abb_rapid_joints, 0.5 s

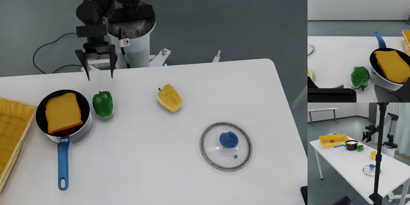R joints -32 84 36 26 -27 -10, 372 -152 109, 94 -6 -33, -6 -100 -1, 74. Camera 973 -88 971, -48 10 -87, 18 98 1
MoveAbsJ [-32.3,83.8,35.5,26.3,-26.9,-10.1], vmax, fine, tool0;
g_MoveTo 74.0;

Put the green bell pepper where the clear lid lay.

MoveAbsJ [-27.8,101.0,45.0,34.5,-22.5,-8.0], vmax, fine, tool0;
g_MoveTo 73.8;
